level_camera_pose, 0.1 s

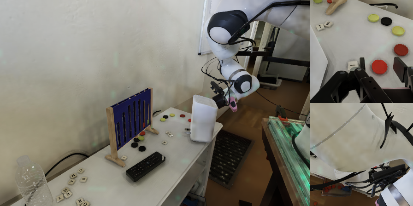R 241 457 861, -83 56 2, 3 1 100, 49. Camera 515, 0 42 91, 100 0 0
R560614465417556502503501600049

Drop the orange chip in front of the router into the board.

R563618467413550502503500600048
